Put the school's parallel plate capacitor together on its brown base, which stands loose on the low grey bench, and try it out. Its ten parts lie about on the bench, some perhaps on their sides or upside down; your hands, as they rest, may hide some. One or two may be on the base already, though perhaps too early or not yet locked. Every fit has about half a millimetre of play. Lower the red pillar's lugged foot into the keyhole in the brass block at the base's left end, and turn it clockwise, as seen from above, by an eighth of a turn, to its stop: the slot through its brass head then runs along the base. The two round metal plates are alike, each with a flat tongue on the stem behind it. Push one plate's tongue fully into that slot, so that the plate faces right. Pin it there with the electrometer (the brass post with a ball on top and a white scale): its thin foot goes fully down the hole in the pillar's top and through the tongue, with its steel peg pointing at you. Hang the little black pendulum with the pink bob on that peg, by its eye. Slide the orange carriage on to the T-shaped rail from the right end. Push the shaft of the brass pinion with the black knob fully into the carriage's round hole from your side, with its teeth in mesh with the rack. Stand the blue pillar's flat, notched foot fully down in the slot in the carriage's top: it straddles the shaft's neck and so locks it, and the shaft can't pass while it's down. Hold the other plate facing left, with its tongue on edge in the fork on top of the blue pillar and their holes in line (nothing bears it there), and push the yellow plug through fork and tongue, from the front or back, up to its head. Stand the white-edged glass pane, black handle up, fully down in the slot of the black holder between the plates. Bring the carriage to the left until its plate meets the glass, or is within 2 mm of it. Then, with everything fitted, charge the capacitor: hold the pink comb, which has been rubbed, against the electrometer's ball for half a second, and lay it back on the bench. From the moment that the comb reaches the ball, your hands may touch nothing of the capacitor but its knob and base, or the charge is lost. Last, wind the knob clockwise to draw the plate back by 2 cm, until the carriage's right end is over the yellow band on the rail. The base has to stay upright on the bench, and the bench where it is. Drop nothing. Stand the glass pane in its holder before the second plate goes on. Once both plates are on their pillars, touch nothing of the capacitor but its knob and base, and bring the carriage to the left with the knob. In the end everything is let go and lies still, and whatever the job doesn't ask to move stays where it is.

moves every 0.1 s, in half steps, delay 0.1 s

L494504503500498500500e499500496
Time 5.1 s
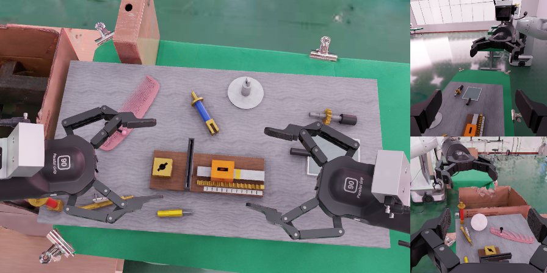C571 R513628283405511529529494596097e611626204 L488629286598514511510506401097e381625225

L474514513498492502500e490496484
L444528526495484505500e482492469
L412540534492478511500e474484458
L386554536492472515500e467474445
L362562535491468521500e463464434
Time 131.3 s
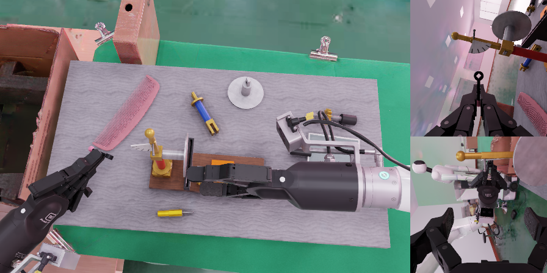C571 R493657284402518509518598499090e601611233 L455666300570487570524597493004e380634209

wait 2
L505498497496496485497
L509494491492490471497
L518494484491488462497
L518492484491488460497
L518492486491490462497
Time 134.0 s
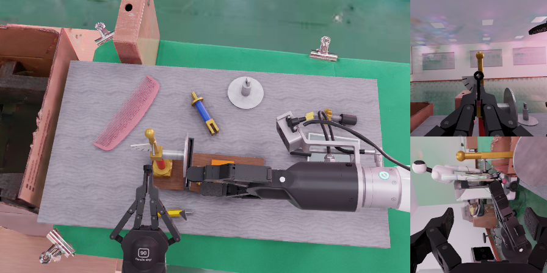C571 R493657284402518509518598499090e601611233 L476662291506465593600504495004e436665179

L513500508499500494497
L511500508
L505498511
L501498508
L501498504
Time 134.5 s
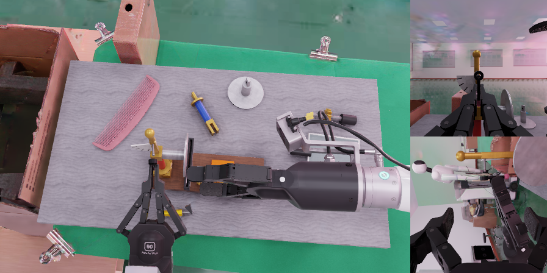C571 R493657284402518509518598499090e601611233 L478662294505465594600501495004e440665179

hold
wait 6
L502500500498496500497
L502502498498490500497
L503502496498488498497
L502500498498486500497
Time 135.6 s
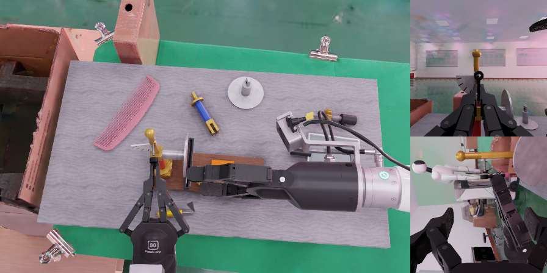C571 R493657284402518509518598499090e601611233 L479663294501466594600500499004e443665179

L502498502498492500497
hold
Le508496489
L498502502e510496489
hold
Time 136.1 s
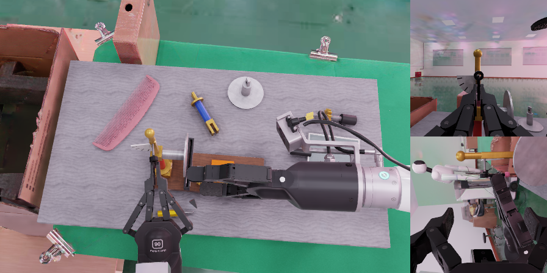C571 R493657284402518509518598499090e601611233 L479663294497467594600500503004e448665178

hold
L500500500
hold
hold
L500496502
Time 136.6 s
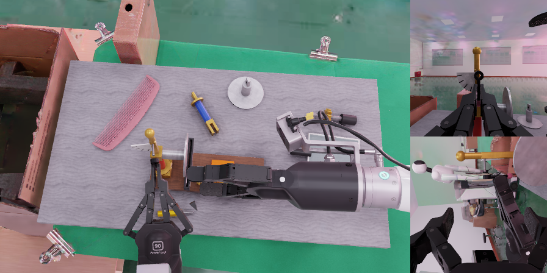C571 R493657284402518509518598499090e601611233 L479664294498467595600501503004e448665178

L502494502
L502496500
L500496502
L500496502
L500494502
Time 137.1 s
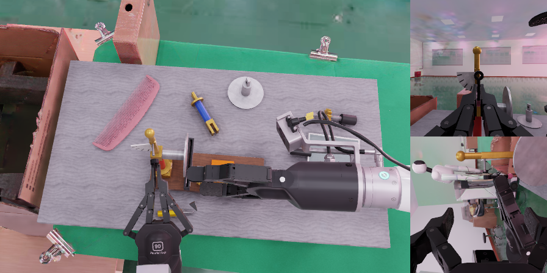C571 R493657284402518509518598499090e601611233 L479664294497467594600500503004e448665178

L502494502
hold
L500496502
L502494502
L502494502
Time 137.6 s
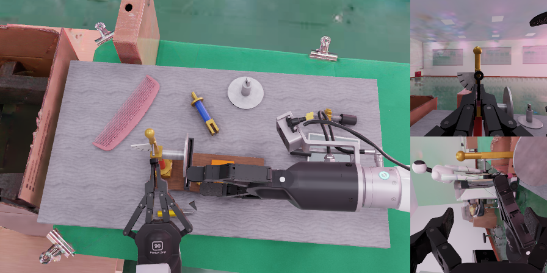C571 R493657284402518509518598499090e601611233 L479664294497467594600500503004e448665179

L500496500
hold
hold
hold
L500498500500510500497
L502498500500518500497
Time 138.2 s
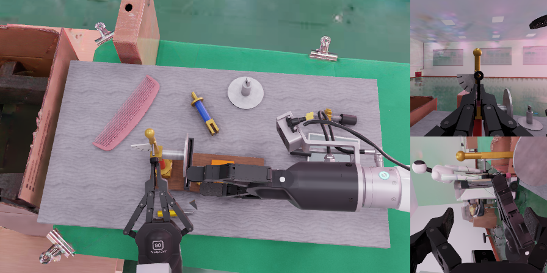C571 R493657284402518509518598499090e601611233 L479663294498467594600499502004e447665179

L498500498502520502497
L500500498502522502497
L500500498502514502497
hold
hold
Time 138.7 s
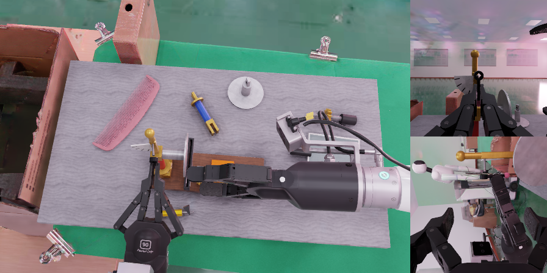C571 R493657284402518509518598499090e601611233 L479662294511466593599500488004e433665179

hold
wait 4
L500502502
L497502504
L497502504
L497502504
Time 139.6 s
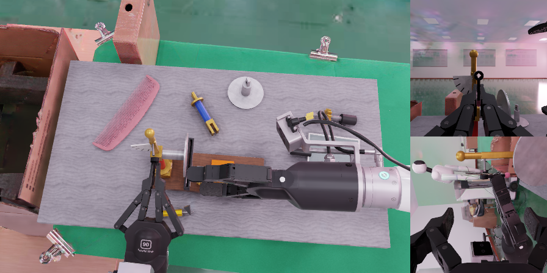C571 R493657284402518509518598499090e601611233 L479662294512466593599500487004e433665179

L497502506
L497500506
L497502506
L497502504
L497504504
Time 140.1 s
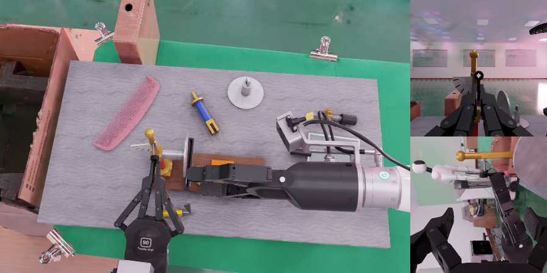C571 R493657284402518509518598499090e601611233 L479662295512465593599500487004e433665180

L497504506
L497502506
L497502504
L497502504
L497502506
L497502506
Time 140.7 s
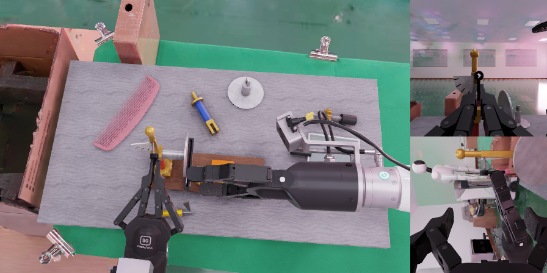C571 R493657284402518509518598499090e601611233 L479662296512466593599500487004e433665180

L497502504
L499502504
L499502504
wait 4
L499500504
L499500506
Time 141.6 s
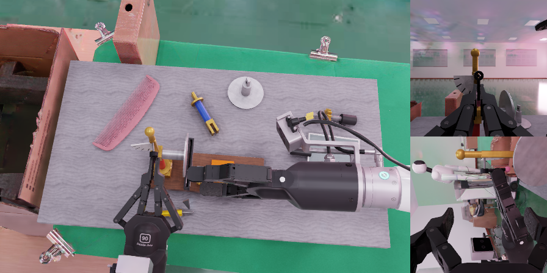C571 R493657284402518509518598499090e601611233 L479663297512466593599500487004e433665181

L499500508
L497498508
L495498505
L494500503
L494500503
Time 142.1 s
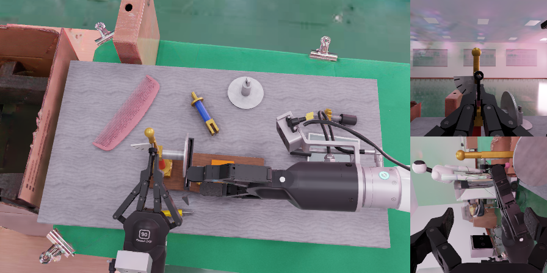C571 R493657284402518509518598499090e601611233 L478663298512466593599500487004e433665181

L494500501
L496500499
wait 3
L496500499
L496500499
L498500500
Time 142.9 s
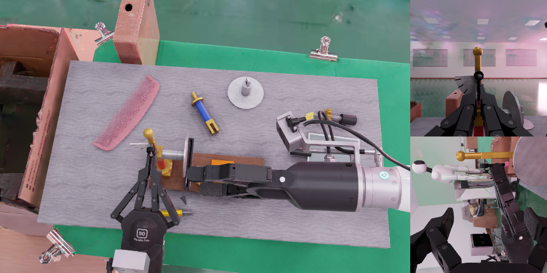C571 R493657284402518509518598499090e601611233 L477663298512466593599500487004e432665182

L500502500
L500502500500498500522
L500500500500498500522
L500500500500500500516
hold
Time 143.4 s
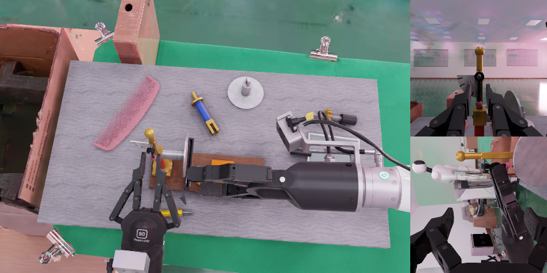C571 R493657284402518509518598499090e601611233 L477663298511466593599500488023e433665181

hold
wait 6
R521510511510498489500 L499496480
R542520520519496476500 L498492457
R551520527524494471500 L485492447
R551524527526494471500 L473492450
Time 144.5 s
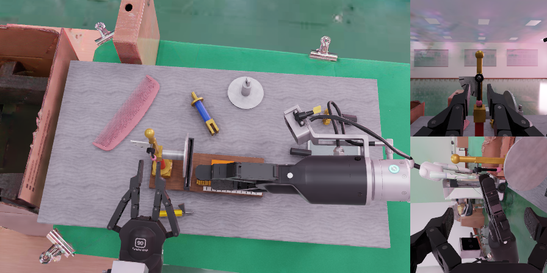C571 R498659287404528509528596508090e602607233 L476662293511466593599500488024e431664179

R543520522522494475500 L451494477
R538518517517496478500 L437498503
R534516517517494480500 L427500516
R536518517515494480460 L429502516500502502500
R534514517515494480460 L429500518
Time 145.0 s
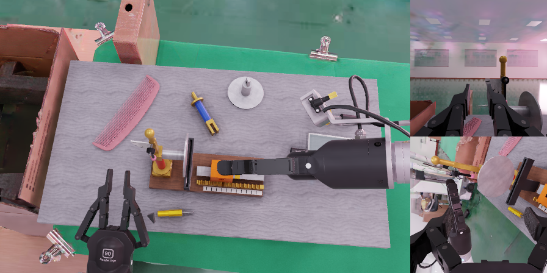C571 R509664292412545511546584526085e603597234 L462661291511466593599499488024e420661176

R532514517515494480462 L429498518
R534516517515492480482 L431496519
R536516517515492480493 L429496518502502502500
R534514517513492480500 L429496518
R534516517513492480500 L427496520
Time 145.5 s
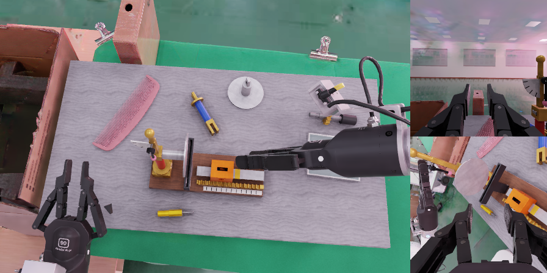C571 R518668297420559512558571540042e602590236 L445661296513466593599499486024e407657179

R534516519513492480500 L428494520
R534516519513492480500 L429494518
R541518522515488476500 L458496510
R549522523518486472500 L485496504
R551522525518486470500
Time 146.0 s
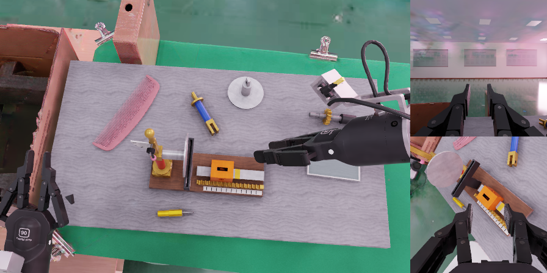C571 R527672301432572514566552554042e600584238 L431661299513466593599500486024e400654182

R551522525517484468500
R551520527515482468500
R551520527514482470500
R553522526514482470500
R553522528514480470500
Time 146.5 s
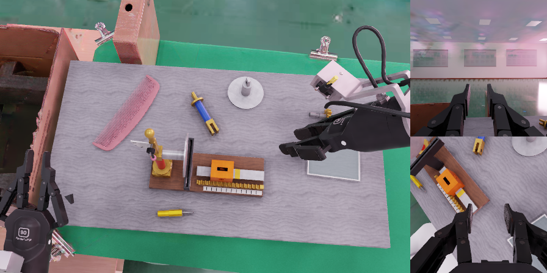C571 R541678308452586517568525569042e594576241 L430660299513466593599500486024e400654182

R551520527512480469500 Le504500488
R553520528512480469500 Le504500488
R553520528510478469500 L502506498
R551522525508478469500
R551520527508478471500
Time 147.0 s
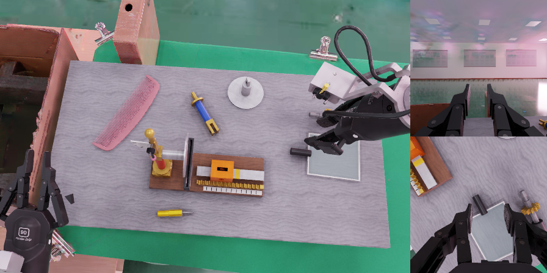C571 R554683314473594519556499583042e588572245 L431660299513465593599500486024e401654181

R551520527508478471500
R551520527508478471500
R551520525506476471500
R530510516504486482500
R526512514504488484500
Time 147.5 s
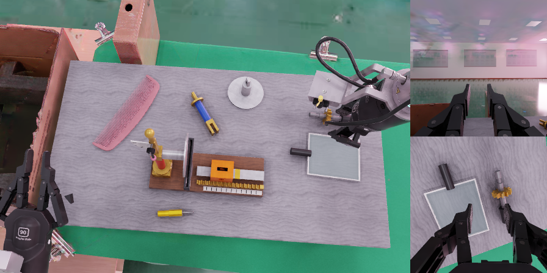C571 R566688321493597522537482591042e581571249 L430660299513465593599500486024e401654181

R530512514503486482500
R530510516503486482500
R517508510501492490500
R515508508501492492500
R517508508501492490500
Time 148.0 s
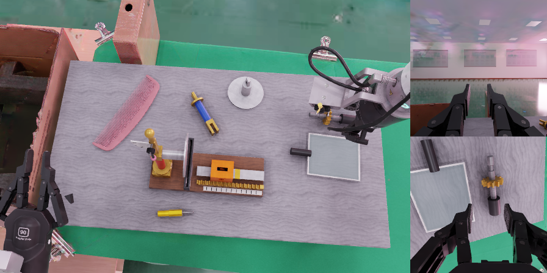C571 R572691323503597524525477594042e578572251 L430660299513465593599500486024e401654181

R517506508501492490500
R511506506501492492500
R511506506501494492500
R511508506499494492500
R511508506501494492500
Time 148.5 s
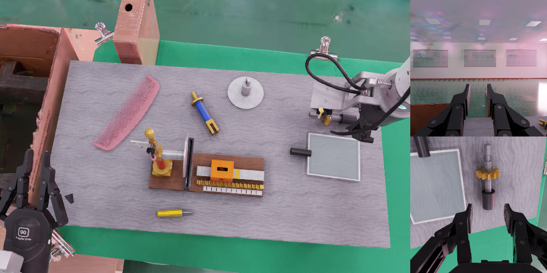C571 R576692325509596525517474595042e576572251 L430660299513465593599500486024e401654181

R510504503501496496500
R504500503
hold
hold
hold
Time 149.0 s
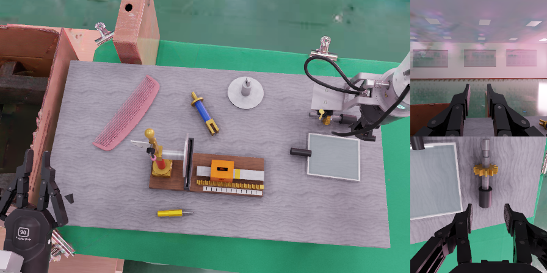C571 R577693326510596526514473595042e575573252 L430660299513465593599500486024e401654181

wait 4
R501520504
R503538508
R502544512
R502538516498500500500
R500526512
R497520504
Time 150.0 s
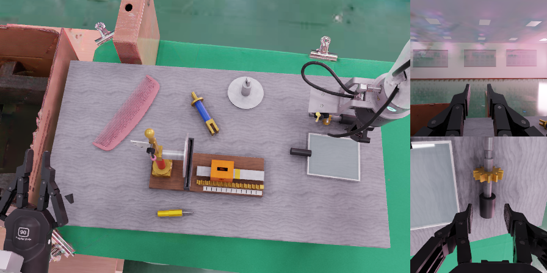C571 R578701328510596524514474596042e573580255 L430660299513465593599500486024e401654181

R499508504500500500460
R499502504502500500460
R499500504502500500471
R500500502500498500479
R500500502500498500479
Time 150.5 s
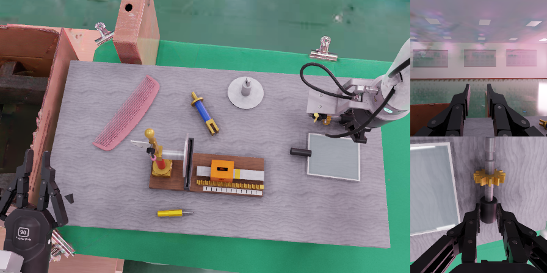C571 R578703328510596524515474596022e572582255 L430660299513465593599500486024e401654181

R500500502500500500479
R500482502
R500464502
R499452504
R498454502
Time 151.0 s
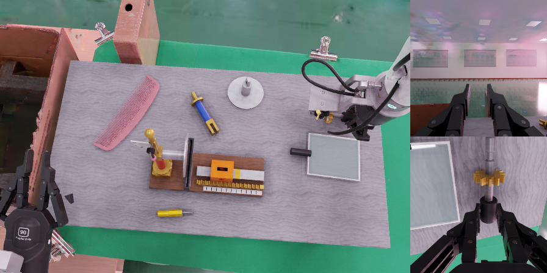C571 R578699329510597524515475596022e572580255 L430660299513465593599500486024e401654181

R498472500
R500490502
hold
hold
hold
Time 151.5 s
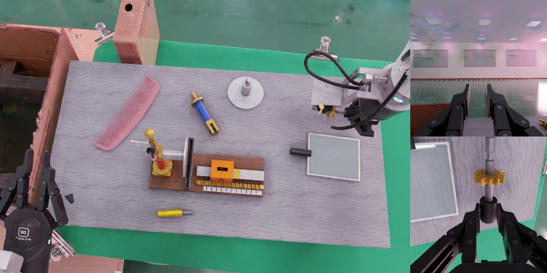C571 R578695329510596524515475596022e571577254 L430660299513465593599500486024e401654181

hold
R475478478495514503490
R450456457491528507490
R440454455491530507490
R448466456491528507490
R464480467493518505490
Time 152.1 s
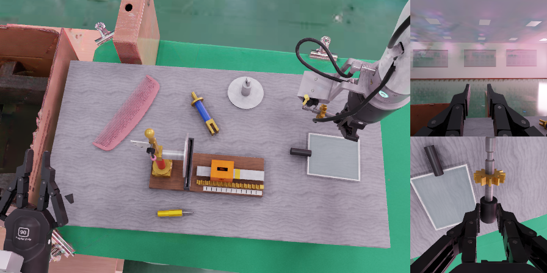C571 R569688321510598517534481592022e567572255 L430660299513465593599500486024e401654181

R462484468493520505490
R453486459491528507490
R462490468493520505490
R464490471493520505490
R453492461491526507490
